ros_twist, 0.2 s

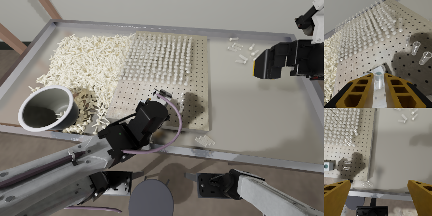R 275 -279 367, 50 -1 -86, -1 -100 0, 94. L 281 39 171, 84 -15 -53, -36 -87 -32, 14. Camera 54 2 608, 43 2 -90, 2 -100 -1

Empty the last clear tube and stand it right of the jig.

right_twist: {linear: {x: 0.000, y: 0.000, z: 0.000}, angular: {x: 0.00, y: 0.00, z: 0.00}}
right_gripper: {position: 0.094}
left_twist: {linear: {x: -0.022, y: -0.135, z: -0.039}, angular: {x: -0.54, y: -0.23, z: -0.22}}
left_gripper: {position: 0.009}
